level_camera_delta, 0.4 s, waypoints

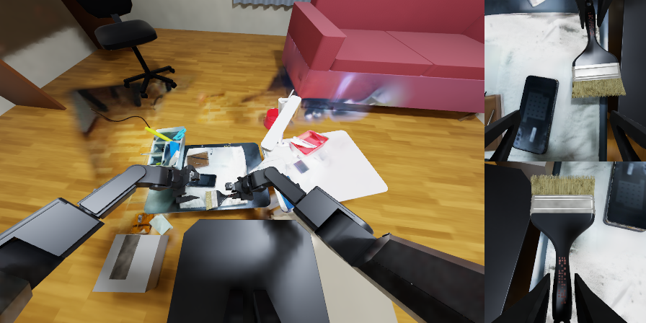R -37 632 180, -62 78 -11, -18 0 98, 26. L -197 571 202, 51 85 13, 11 9 -99, 99. Base. Camera 698, 0 87 50, 100 0 0

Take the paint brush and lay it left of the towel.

R498498497500500501474 L511501467496497489501 B500500500
